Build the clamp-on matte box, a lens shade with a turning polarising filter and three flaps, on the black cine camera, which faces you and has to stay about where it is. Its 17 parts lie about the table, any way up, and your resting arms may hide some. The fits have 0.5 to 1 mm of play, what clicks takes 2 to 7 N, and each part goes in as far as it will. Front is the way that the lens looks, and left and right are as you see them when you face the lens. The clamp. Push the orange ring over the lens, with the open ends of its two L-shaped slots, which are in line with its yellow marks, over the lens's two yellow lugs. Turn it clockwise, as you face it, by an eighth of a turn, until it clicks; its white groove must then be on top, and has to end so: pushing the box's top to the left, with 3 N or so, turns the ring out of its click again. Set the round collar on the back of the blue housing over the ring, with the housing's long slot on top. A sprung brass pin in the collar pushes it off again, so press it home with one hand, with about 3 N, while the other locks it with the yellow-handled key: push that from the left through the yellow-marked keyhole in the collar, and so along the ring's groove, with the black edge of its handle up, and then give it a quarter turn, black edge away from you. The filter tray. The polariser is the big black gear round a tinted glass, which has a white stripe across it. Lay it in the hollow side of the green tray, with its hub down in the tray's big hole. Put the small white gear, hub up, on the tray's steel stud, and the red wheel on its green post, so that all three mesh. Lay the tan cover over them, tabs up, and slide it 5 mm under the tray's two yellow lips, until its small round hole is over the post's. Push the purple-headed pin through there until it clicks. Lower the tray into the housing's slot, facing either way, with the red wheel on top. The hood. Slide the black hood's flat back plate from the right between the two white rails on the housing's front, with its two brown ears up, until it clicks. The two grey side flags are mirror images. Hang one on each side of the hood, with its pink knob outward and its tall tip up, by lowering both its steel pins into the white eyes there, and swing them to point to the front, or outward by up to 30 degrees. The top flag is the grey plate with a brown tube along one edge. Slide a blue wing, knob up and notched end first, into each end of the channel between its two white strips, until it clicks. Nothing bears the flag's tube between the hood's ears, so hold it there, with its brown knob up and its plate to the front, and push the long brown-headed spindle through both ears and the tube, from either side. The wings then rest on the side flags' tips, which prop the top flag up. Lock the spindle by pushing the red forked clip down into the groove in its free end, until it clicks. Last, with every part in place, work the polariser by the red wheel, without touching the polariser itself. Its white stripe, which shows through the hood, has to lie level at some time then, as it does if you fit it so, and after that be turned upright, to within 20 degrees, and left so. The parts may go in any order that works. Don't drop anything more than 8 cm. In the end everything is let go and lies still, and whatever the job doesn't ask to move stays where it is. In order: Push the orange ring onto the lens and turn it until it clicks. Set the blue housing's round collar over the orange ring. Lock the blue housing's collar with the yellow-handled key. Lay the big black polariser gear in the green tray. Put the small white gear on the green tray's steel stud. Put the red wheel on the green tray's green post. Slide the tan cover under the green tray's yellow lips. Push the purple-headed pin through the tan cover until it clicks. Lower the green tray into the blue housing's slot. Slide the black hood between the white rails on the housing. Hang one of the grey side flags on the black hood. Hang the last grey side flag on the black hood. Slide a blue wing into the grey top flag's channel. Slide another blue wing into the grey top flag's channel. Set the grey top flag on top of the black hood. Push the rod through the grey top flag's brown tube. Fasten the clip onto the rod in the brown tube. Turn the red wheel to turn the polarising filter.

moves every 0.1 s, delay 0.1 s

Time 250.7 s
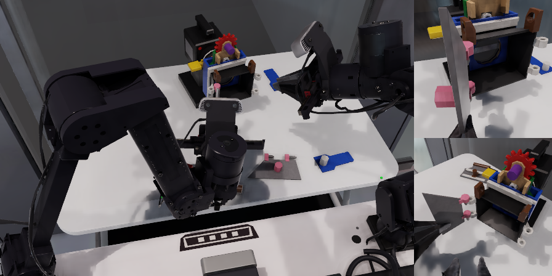C549 R531624390423545546551499586011 L504647392498518598600504501003

L497494502502497497498
L497495502502497498498
L497495501502497498498
L498497501
hold
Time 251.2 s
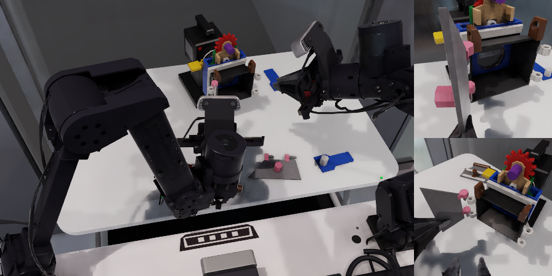C549 R531624390423545546551499586011 L503646392496516599600502503003

hold
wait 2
L499500503
L498500505
L498500505
L499499505
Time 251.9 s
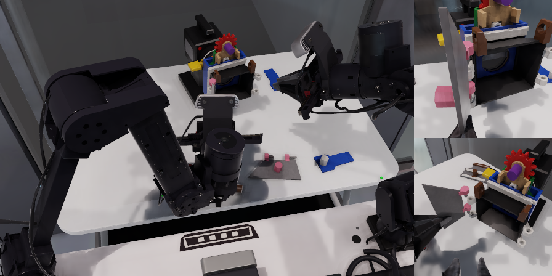C549 R531624390423545546551499586011 L502645394495516599600502505003

L499499506
L500499505
L502499502
L502499500
L502499500
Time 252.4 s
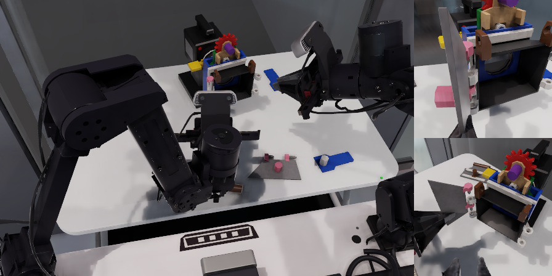C549 R531624390423545546551499586011 L501645396495516599600502505003

L502499500
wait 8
L500501500
hold
L500502500
L500503500
L500504500
L500504500
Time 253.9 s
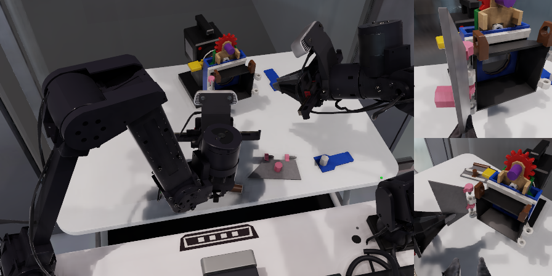C549 R531624390423545546551499586011 L501645396496516599600502504003

L500504500
L499504500
L499505501
L500505501
L500504501
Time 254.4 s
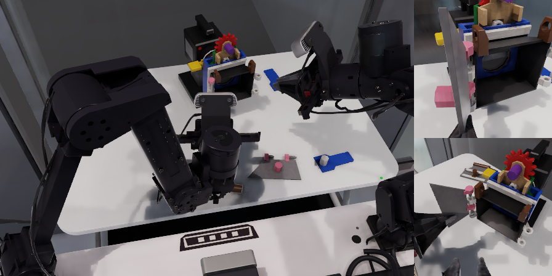C549 R531624390423545546551499586011 L501647396496516599600502504003

L501503500
L500504499
L500505499
L499505499
L499505499
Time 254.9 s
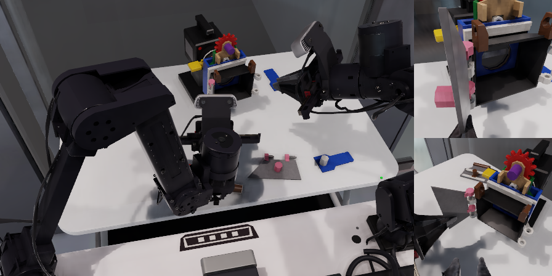C549 R531624390423545546551499586011 L502648396496516599600501504003

L499506500
L499506500
L499506500
L499506500
L499505500
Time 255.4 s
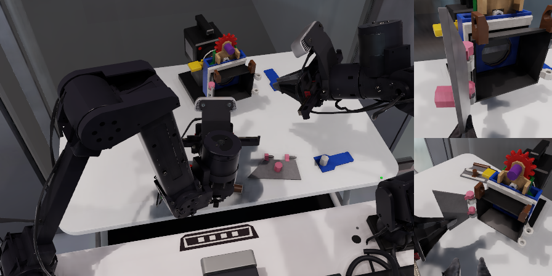C549 R531624390423545546551499586011 L502650396496516599600502504003

L499503500
L499502500
L500502500
L499502500
hold
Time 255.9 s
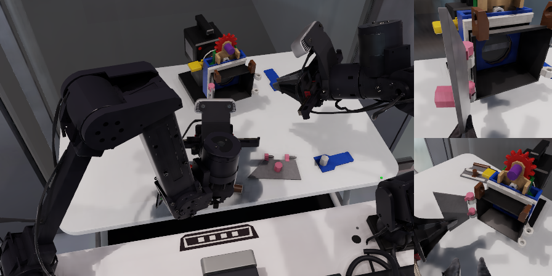C549 R531624390423545546551499586011 L502650396496516599600501504003

hold
hold
R500506497497508500500 L500502500
R499511494495516500500 L500502500
R501514495493521501517 L500501500499499500517
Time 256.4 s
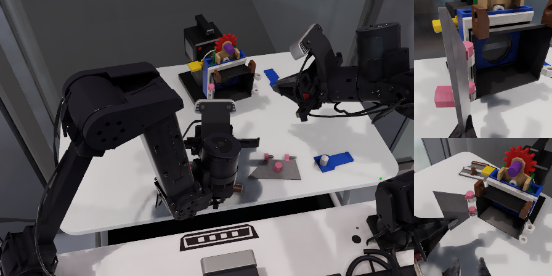C549 R530626389426546549555500584011 L501651396496516599600501504003

R502513498493523502517 L500501500499499500517
R502513498493524502510 L499498486499501500512
R503512498493525502500 L498493472500503499500
R504513498493525502500 L489485475501510499500
R505514497492525502500 L478479487502516497500
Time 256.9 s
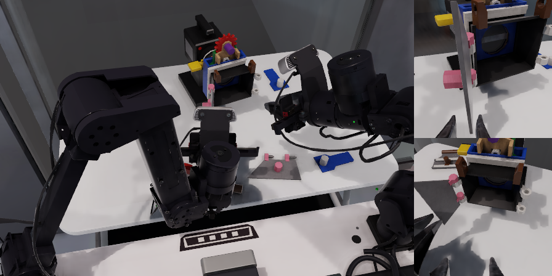C549 R529632385444552564578509562027 L500650389500518598600503500019

R505516496492525501500 L473476497503520497500
R505514496493525501500 L476476498503522497500
R504512497494525502500 L478476498503523498500
R504512496494525502500 L478477498503523498500
R505512496494525502500 L478479499503524499500
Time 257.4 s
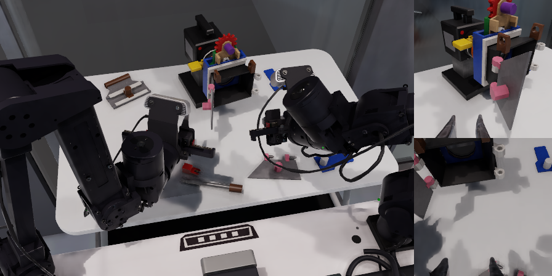C549 R529641382468562572594513530027 L486640387529514595596499471019

R505512496495525502500 L479482498502525500500
R505513495495525501500 L479483497501525500500
R506513495495524501500 L479485496500525501500
R506513495495524501500 L478487495499525501500
R506512495495524501500 L478487495499526500500
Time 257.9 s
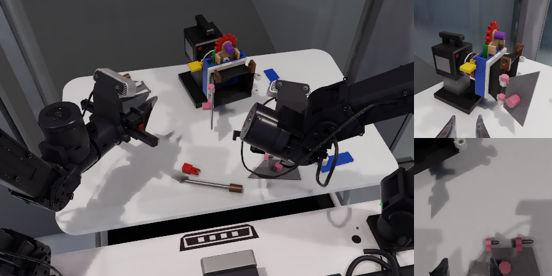C549 R529648379494571571599515493027 L471629388560509580580499440019

R506512495496523500500 L478485495500526500500
R507513494495522500500 L478484494500525499500
R506509496497515500500 L488490494500517499500
R506508497497513500500 L490493495499515499500
R505508497497513499500 L487491497500515500500
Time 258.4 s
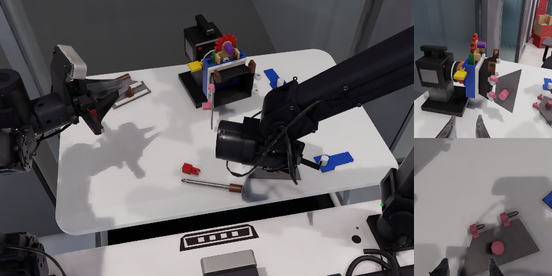C549 R530654376514576563592514463027 L460622388582507557558499418019

R505508496496513499500 L485490498500514500500
R506504498498509498500 L493495496499510499500
R506506498497511498500 L498499496499505499500
R506508498497513498500 L501500497
R507509497496513498500
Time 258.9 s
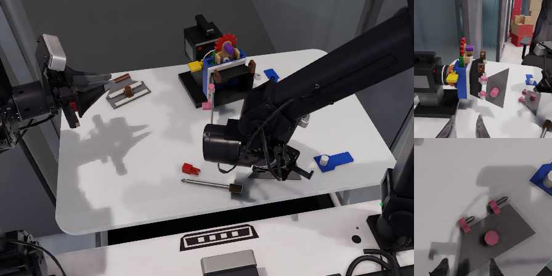C549 R530658375524580555583512446027 L456619388589507546546499411019

R507505498498509498500
R507504499498508498500
R507504500498509498500
R507506500497510498500
R507506500497510498500
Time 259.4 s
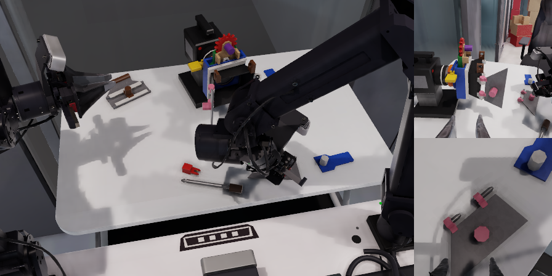C549 R530661374532583546574509433027 L456619387589507545545499411019

R507504500498507498500
R507500500499504498500
R506499500
R505498500
R505498500
